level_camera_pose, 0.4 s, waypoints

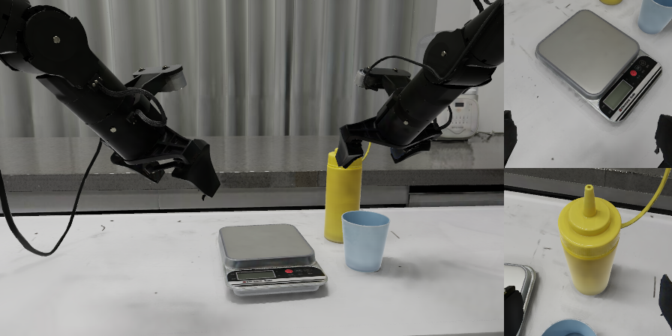R 194 118 640, -23 66 71, 95 0 31, 98. L -91 120 491, 46 71 53, 76 0 -65, 98. Camera 291, 0 21 98, 100 0 0
R549530410477566571595500531098 L477530373546571553576500435098

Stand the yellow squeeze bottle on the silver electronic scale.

R548528411477564573595500530099 L477530373546571553576500435099
